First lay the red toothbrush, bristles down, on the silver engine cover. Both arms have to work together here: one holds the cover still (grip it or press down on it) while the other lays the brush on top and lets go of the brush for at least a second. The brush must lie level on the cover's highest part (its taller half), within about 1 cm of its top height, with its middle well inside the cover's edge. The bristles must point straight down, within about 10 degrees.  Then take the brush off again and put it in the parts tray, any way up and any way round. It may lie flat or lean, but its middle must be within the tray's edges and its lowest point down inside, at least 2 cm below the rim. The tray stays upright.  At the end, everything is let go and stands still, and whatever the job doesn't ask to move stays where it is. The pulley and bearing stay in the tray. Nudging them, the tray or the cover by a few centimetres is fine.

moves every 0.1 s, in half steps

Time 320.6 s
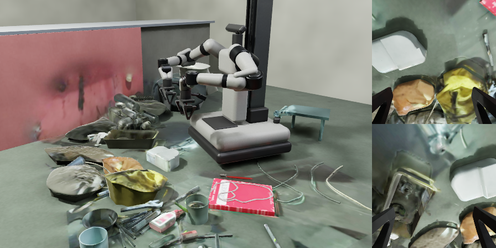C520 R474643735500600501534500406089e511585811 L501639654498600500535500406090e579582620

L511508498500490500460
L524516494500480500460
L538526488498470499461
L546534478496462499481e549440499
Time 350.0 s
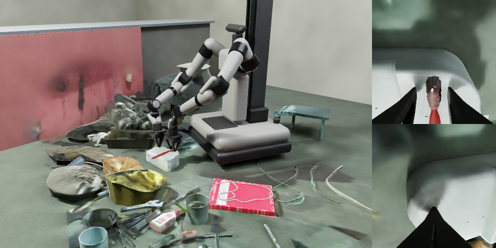C520 R462705706510596475555474421000e502613766 L483699684499600501562501422035e543593644

R503506497 L506420479
R503506497 L517412453
R503506497 L530424422
R503506497 L537436407
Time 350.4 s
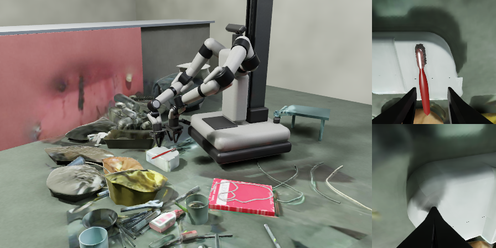C520 R462705706510596475555474421000e502613766 L485683675499600500562501421035e548581637

R503506497 L538452416
R503506497 L532460429
R503506497 L529466442
R503506497 L530468447e542474479
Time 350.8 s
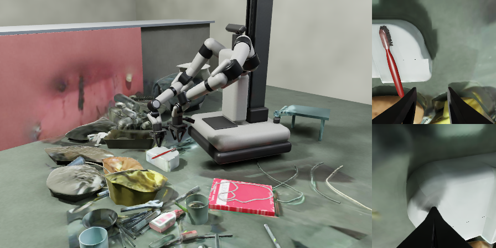C520 R462705706510596475555474421000e502613766 L491675660499600499562500422035e556573632

R503506497 L527470448e539478480
R503506497 L519472454
R503506497 L519480464
R503506497 L509484480
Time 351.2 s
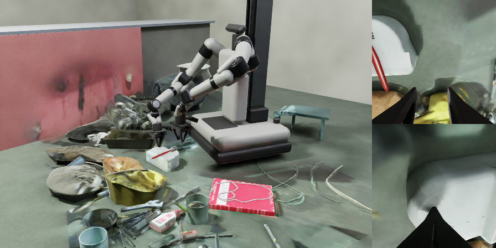C520 R462705706510596475555474421000e502613766 L495671652501600499563499422035e562569629

R503506497 L508486484
R503506497 L507486486
R503506497 L506486483
R503506497 L505488487
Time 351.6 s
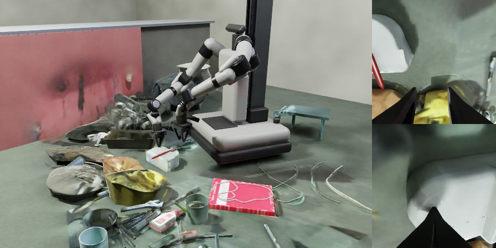C520 R462705706510596475555474421000e502613766 L496670649501600500563499422035e563568628

R503506497 L504488489
R503506497 L504488489
R503506497 L502488488
R503506497 L502490488
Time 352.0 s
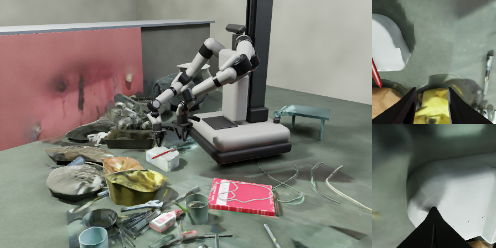C520 R462705706510596475555474421000e502613766 L497669647501600500562499422035e564567628

R503506497 L501492492
R503506497 L499494496
R503506497 L499494497
R503506497 L499494497
